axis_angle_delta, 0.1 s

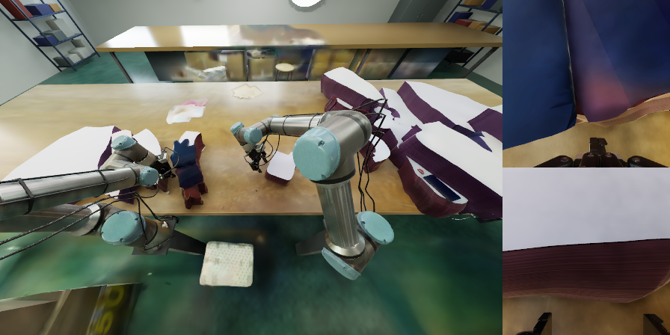R 401 -89 31, -26 -50 -83, -89 46 0, 85. L 323 463 57, 6 -22 -97, -98 -22 -1, 1. Camera -118 -18 777, 57 1 -82, 0 -100 -1

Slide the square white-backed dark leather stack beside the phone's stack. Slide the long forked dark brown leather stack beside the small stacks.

right position: -0.8 -1.7 -1.1; rotation: -0.91 0.15 0.38 0.1; gripper: 8.4
left position: 0.3 -1.2 -0.3; rotation: 0.44 0.84 0.31 0.1; gripper: 0.0
